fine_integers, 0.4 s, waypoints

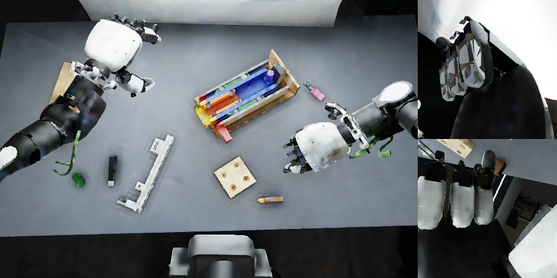R 359 -220 47, -36 -9 -93, 31 -95 -2, 89, tips 34 130 70, 36 15 81, 25 72 4, 39 72 -9, 55 69 -26. L 548 151 191, 12 -79 -61, 84 -25 48, 72, tips 24 -121 73, 30 -26 75, 17 -69 6, 32 -69 -7, 46 -70 -20. Camera 155 8 867, 29 2 -96, 0 -100 -2
35889,-22016,4669,30124,4816,-5783,8891,3431,13010,7012,3590,1513,8116,2505,7232,408,3947,7228,-865,5452,6883,-2556,54750,15092,19059,19453,11411,-4187,7229,2372,-12109,7266,3033,-2622,7501,1746,-6876,594,3159,-6903,-743,4587,-6973,-2045

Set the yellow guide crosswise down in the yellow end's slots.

36441,-22186,4075,29935,5155,-5276,9545,3431,13012,7012,3607,1578,8114,2505,7232,408,3947,7228,-865,5449,6883,-2559,54767,15110,19086,19448,11413,-4180,7349,2380,-12083,7266,3039,-2667,7492,1744,-6876,591,3156,-6903,-746,4588,-6973,-2045
